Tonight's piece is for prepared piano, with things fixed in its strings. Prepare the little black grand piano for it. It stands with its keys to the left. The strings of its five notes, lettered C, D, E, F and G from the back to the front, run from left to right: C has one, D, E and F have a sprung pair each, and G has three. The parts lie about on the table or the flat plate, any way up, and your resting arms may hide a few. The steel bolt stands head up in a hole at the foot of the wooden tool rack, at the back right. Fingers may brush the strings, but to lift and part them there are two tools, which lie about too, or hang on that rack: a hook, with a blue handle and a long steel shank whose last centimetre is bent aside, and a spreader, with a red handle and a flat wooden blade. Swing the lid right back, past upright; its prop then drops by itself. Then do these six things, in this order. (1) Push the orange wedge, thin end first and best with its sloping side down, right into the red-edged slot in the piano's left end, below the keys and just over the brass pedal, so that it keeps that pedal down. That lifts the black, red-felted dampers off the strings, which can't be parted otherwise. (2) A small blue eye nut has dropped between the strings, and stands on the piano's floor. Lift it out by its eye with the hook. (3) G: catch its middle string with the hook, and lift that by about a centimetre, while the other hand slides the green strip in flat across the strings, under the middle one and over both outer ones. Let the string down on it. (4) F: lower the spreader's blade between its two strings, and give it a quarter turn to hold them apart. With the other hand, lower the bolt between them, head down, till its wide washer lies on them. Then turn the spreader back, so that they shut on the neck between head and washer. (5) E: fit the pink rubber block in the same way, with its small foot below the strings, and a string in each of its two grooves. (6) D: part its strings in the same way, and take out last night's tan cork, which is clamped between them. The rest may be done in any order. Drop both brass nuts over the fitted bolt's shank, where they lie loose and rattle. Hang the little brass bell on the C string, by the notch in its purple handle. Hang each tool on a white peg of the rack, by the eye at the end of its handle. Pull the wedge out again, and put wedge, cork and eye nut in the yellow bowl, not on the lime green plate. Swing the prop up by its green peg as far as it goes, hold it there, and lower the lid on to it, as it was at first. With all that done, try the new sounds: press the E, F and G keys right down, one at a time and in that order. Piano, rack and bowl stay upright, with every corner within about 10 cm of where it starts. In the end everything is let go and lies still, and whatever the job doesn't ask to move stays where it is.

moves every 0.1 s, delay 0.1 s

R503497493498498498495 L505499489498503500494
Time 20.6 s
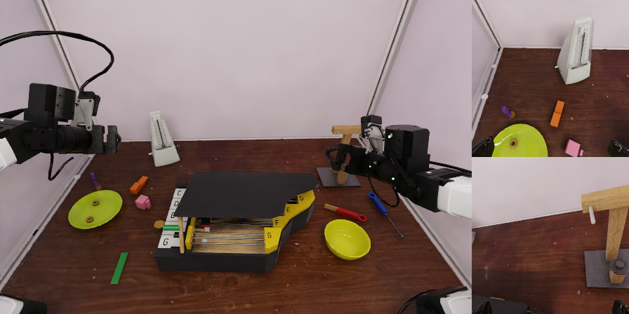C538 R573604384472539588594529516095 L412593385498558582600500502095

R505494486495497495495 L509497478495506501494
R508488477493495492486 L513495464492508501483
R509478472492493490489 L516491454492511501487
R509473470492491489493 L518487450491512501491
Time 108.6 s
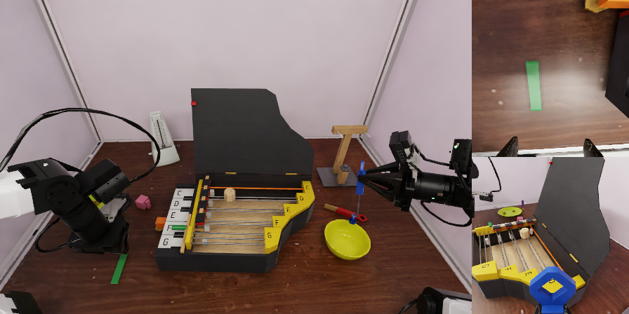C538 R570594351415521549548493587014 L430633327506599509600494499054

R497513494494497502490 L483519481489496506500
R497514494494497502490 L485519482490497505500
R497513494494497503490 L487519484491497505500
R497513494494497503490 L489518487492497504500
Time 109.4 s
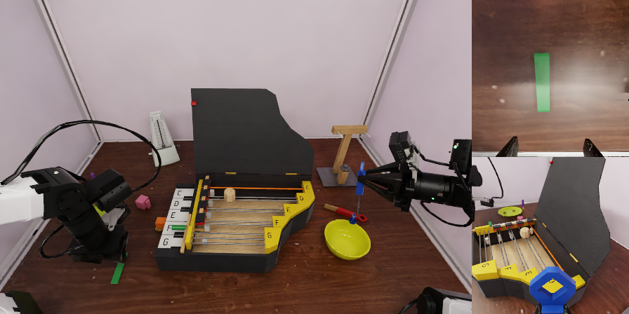C538 R570594351415521548548493587014 L428638325504600506600496500054

R497513494494498503490 L490509488494498503500
R497513494494497503490 L489509488493498504500
R496513494494497503490 L489509488493498504500
R497513494494497503490 L489509488493498504500
R496513494494497503490 L489509488493498504500
R497513494494497503490 L489508488493498504500
R496513494493497503490 L489508488493498504500
R497513494493498503490 L490508488494498503500
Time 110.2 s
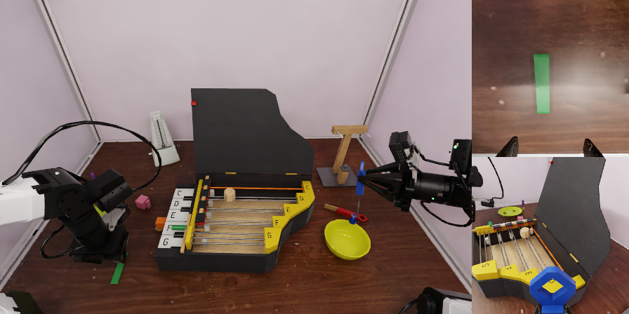C538 R570594351415521548548493587014 L428639325503600505600497501054

R496513494494497503490 L491507488494498503500
R497513494494498503490 L491506488494498503500
R497513494494498503490 L492505489495498503500
R497513494494498503490 L492505490495499503500
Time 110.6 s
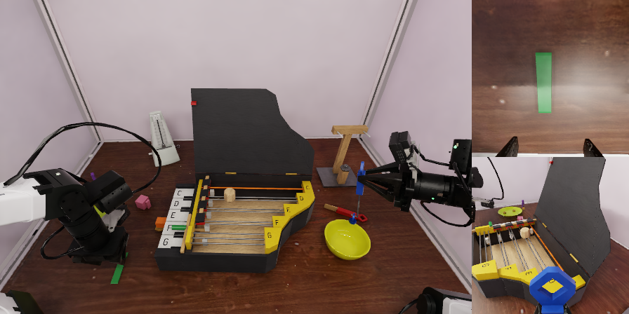C538 R570594351415521548548493587014 L428639325503600504600497501054

R497513494494498503490 L492505490495499503500
R497513494494498503490 L492505490495499503500
R497513494494498503490 L492505490495499503500
R497511495494498503490 L492505490495499503500
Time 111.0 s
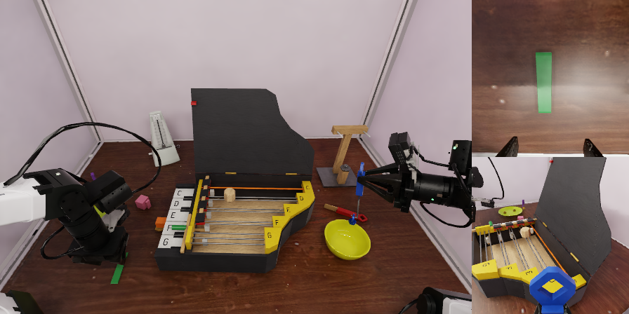C538 R570596351415521548548495588014 L428639325503600504600497501054

R498505496496498502490 L492505490495499503500
R498502497497498501490 L492505490495499503500
R498502498498499501490 L492505490495499503500
R499501498 L493503491496499502500
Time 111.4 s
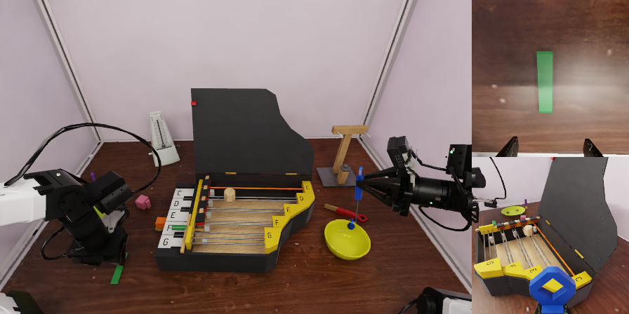C538 R570597350414521547547497588014 L427640324502600502600498502054

L495502494497499502500
L497500496
R499501499 L499500498
hold
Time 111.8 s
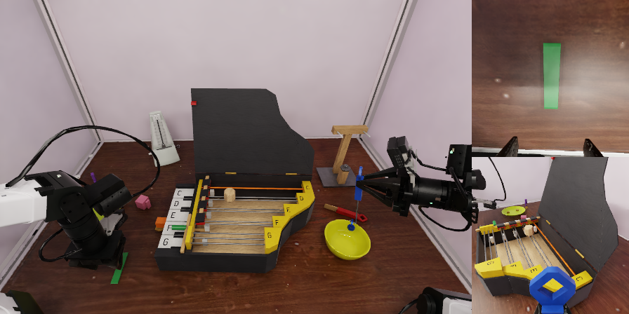C538 R570597350414521547547497588014 L426640323501600501600499503054

hold
hold
hold
hold
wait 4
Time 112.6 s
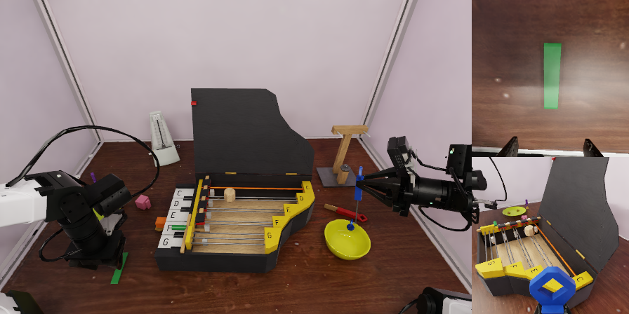C538 R570597350414521546547498588014 L426640323501600501600499503054

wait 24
R498505500500499500490
R496510500
R495520501
R495525503501499500490
R496527505
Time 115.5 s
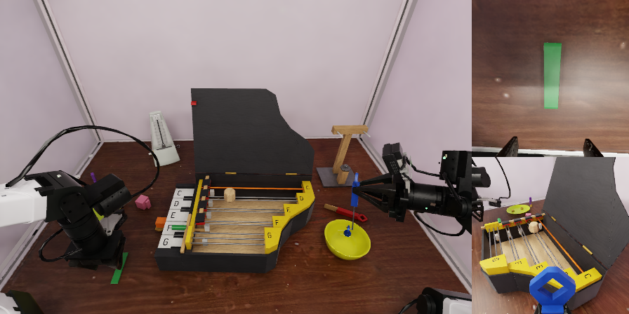C538 R567605348412521542544502590014 L426640323501600501600499503054

R497524508503501499490
R499514508504502499490
R501510510504503498490
R503508510505504498490
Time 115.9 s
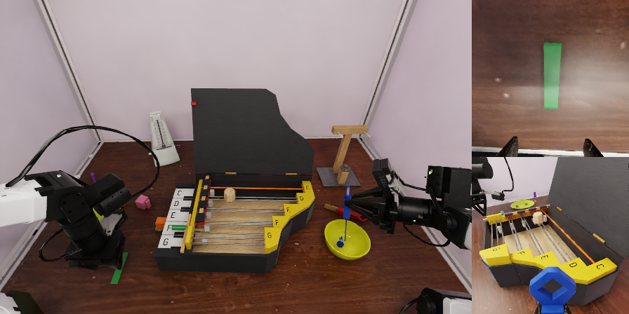C538 R566611348411521541542503591014 L426640323501600501600499503054

R503508509504504498490
R503510508503503498490
R503507507503503498490
R503507507503503498490
